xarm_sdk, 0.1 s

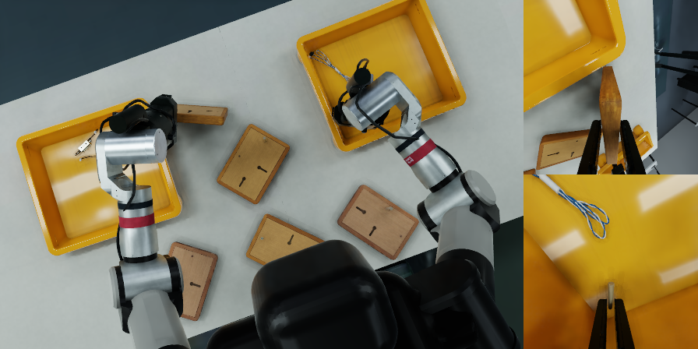R 364 -283 24, 0 0 -100, -47 -88 0, 5. L 507 135 116, 31 -28 -91, 84 -38 40, 22. Camera 253 -4 1294, 5 -1 -100, -34 -94 -1
right.set_servo_cartesian([364.0, -283.5, 24.0, -179.9, 0.4, -27.8])
right.set_gripper_position(65)
left.set_servo_cartesian([507.4, 135.3, 116.3, 156.5, 6.6, 62.9])
left.set_gripper_position(291)

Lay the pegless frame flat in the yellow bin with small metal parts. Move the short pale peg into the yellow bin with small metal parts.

right.set_servo_cartesian([364.5, -267.9, 72.7, -177.2, 0.8, -26.5])
right.set_gripper_position(0)
left.set_servo_cartesian([496.3, 135.6, 163.9, 155.1, 6.0, 63.1])
left.set_gripper_position(0)
